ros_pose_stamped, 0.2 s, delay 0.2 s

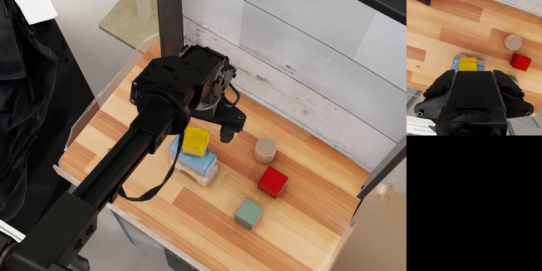R 302 22 132, 4 0 -100, 27 -96 1, 52. Camera 79 -120 773, 31 19 -93, 54 -84 0
pose: {position: {x: 0.3024, y: 0.0218, z: 0.1320}, orientation: {x: 0.991, y: 0.135, z: 0.022, w: 0.001}}
gripper: {position: 0.0523}

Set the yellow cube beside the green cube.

pose: {position: {x: 0.2975, y: 0.0292, z: 0.1081}, orientation: {x: 0.986, y: 0.166, z: 0.003, w: 0.004}}
gripper: {position: 0.0534}
